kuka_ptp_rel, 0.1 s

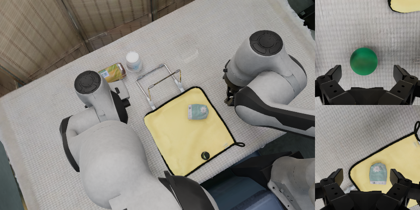R joints 12 -18 4 -156 2 139 87, 374 -143 190, 0 -1 -100, -89 45 0, 78. L joints -1 14 1 -136 0 150 47, 504 255 90, -1 0 -100, -100 1 1, 85. Camera 233 195 1018, 23 -12 -97, -44 -90 0

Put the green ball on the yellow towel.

R: PTP_REL {A1 0.00, A2 0.03, A3 0.00, A4 0.00, A5 0.00, A6 0.05, A7 0.00}
R: GRIP(77.9)
L: PTP_REL {A1 -0.02, A2 0.02, A3 0.03, A4 0.00, A5 -0.02, A6 0.02, A7 0.05}
